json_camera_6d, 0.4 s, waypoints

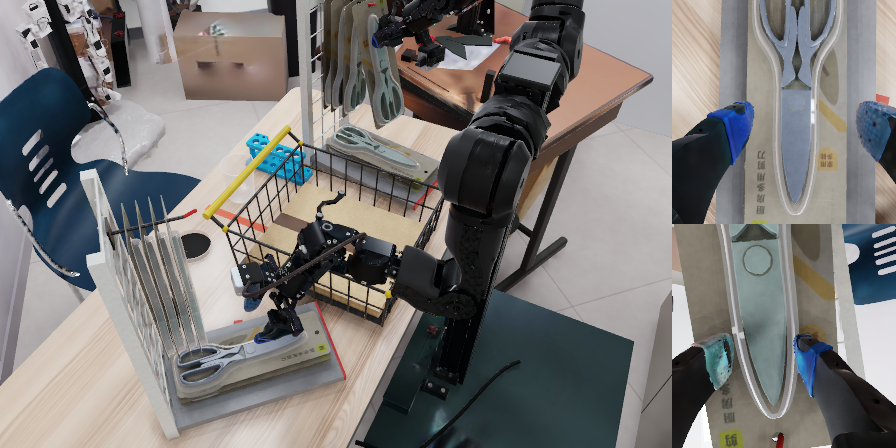R 94 -373 1216, -55 16 82, -71 44 -56, 36. L -137 167 996, -60 69 41, -34 -68 65, 62. Camera 965, 0 -69 -72
{"right": {"position": [0.094, -0.373, 1.216], "rotation": [0.447, 0.885, 0.131, -0.706, 0.439, -0.556], "gripper": 0.036}, "left": {"position": [-0.137, 0.167, 0.996], "rotation": [-0.724, -0.251, -0.643, -0.341, -0.680, 0.649], "gripper": 0.062}}

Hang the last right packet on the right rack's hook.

{"right": {"position": [0.080, -0.377, 1.226], "rotation": [0.414, 0.876, 0.246, -0.636, 0.472, -0.611], "gripper": 0.014}, "left": {"position": [-0.121, 0.148, 0.982], "rotation": [-0.741, -0.240, -0.628, -0.338, -0.674, 0.657], "gripper": 0.062}}
